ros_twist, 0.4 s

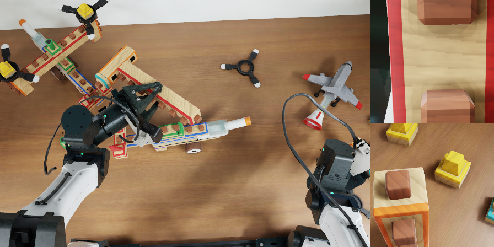R 211 -413 114, 41 -75 -51, -88 -48 0, 57. L 350 79 273, 53 -84 6, -7 -12 -99, 32. Camera 30 27 893, 36 -1 -93, -5 -100 -1

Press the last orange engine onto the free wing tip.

right_twist: {linear: {x: 0.044, y: -0.027, z: 0.006}, angular: {x: -0.06, y: -0.11, z: 0.15}}
right_gripper: {position: 0.058}
left_twist: {linear: {x: 0.000, y: 0.000, z: 0.000}, angular: {x: 0.00, y: 0.00, z: 0.00}}
left_gripper: {position: 0.000}
